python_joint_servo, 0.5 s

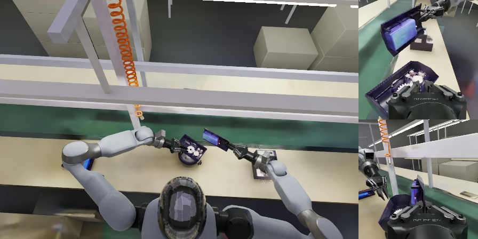R joints -118 7 56 105 74 10 -43, 442 -261 288, 55 81 -20, 81 -58 -12, 5. L joints -24 -37 83 -105 -71 11 32, 417 -32 226, 2 -84 -55, -99 -7 8, 14. Camera -87 14 1412, 52 1 -86, 5 -100 2
right.servo_j([-2.052, 0.122, 0.982, 1.828, 1.294, 0.166, -0.742])
right.gripper.move(0.005)
left.servo_j([-0.413, -0.639, 1.446, -1.824, -1.241, 0.186, 0.559])
left.gripper.move(0.014)

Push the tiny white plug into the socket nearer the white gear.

right.servo_j([-2.122, -0.138, 0.878, 1.830, 1.505, 0.342, -0.626])
right.gripper.move(0.000)
left.servo_j([-0.153, -0.526, 1.249, -2.029, -2.092, 0.185, 0.045])
left.gripper.move(0.013)
